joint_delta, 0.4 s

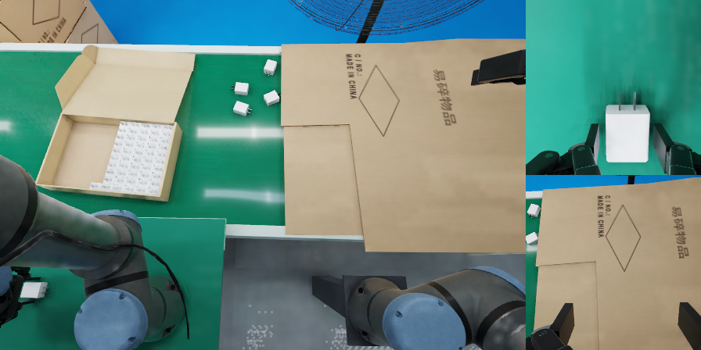R joints -73 -54 -112 -77 82 16, 370 -345 423, 48 -1 -88, -3 -100 -1, 87. L joints 19 -82 -149 -39 90 198, 34 597 21, 0 0 -100, -100 0 0, 49. Camera 109 4 760, 31 1 -95, 2 -100 -1

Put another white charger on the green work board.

L498511508477501498499
